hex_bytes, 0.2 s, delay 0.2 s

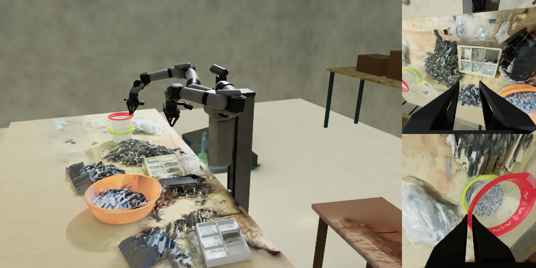R -449 660 2194, -17 97 -16, -74 -23 -63, 8. L -154 569 1726, -7 97 22, 33 23 -92, 39. Base. Camera 834, 0 34 94, 100 0 0

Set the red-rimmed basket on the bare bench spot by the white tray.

80880C7C0800800800FFF8008008008008008008F6800800800
